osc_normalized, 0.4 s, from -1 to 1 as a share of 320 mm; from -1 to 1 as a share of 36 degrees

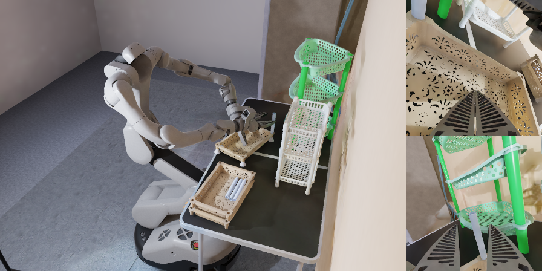R 629 320 163, 60 79 -14, 75 -62 -24, 63. L 519 236 19, 50 -57 -65, -20 -81 56, 0. Camera 886 -1462 1253, -28 77 -56, 94 34 0

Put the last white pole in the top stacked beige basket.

[0.024, 0.030, -0.019, -0.217, -0.204, 0.072, -0.07, 0.000, 0.000, 0.000, 0.000, 0.000, 0.000, 1.00]
